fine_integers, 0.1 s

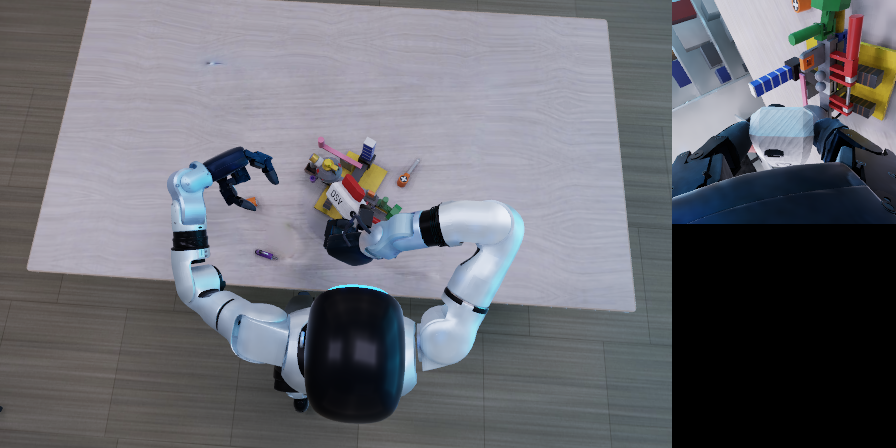R 237 -11 188, 86 -10 -49, -42 42 -81, 44, tips -20 62 129, -18 115 127, -51 51 54. L 275 182 214, -48 -67 -56, 83 -56 -5, 57, tips 7 48 128, 7 115 135, 43 43 56. Camera 31 27 996, 23 1 -97, 3 -100 0
23750,-1106,18827,-11271,18762,-7758,4400,-1957,6187,12906,-1839,11498,12664,-5129,5091,5352,27501,18212,21389,21645,11934,-11830,5699,690,4831,12808,694,11539,13464,4275,4252,5644

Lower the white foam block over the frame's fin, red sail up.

23741,-1104,18819,-11277,18762,-7757,0,-1958,6180,12907,-1847,11530,12667,-5127,5091,5340,26642,15937,22409,22963,12056,-11500,5138,672,4896,12811,690,11522,13462,4274,4254,5634
